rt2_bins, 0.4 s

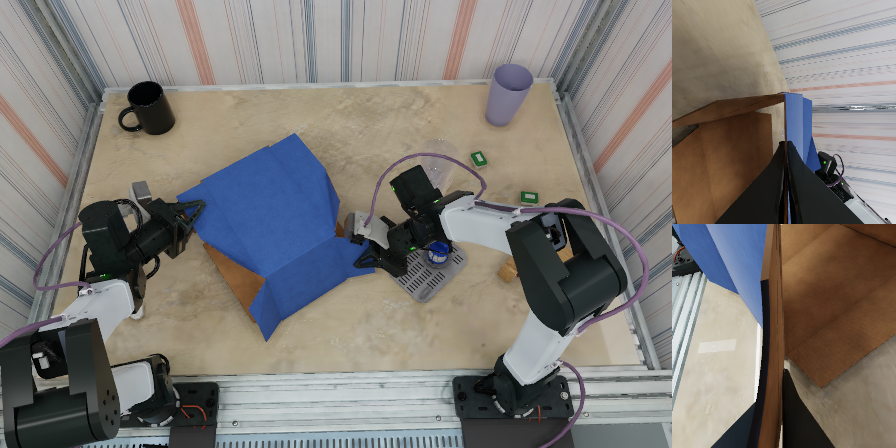R 243 -50 58, -8 70 -71, 98 -6 -18, 3. L 319 241 155, 75 -60 -26, 12 -26 96, 3. Camera -169 -2 936, 50 0 -87, -2 -100 -1

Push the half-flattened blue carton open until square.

0 144 134 127 142 110 149 255 114 133 129 128 130 150 255
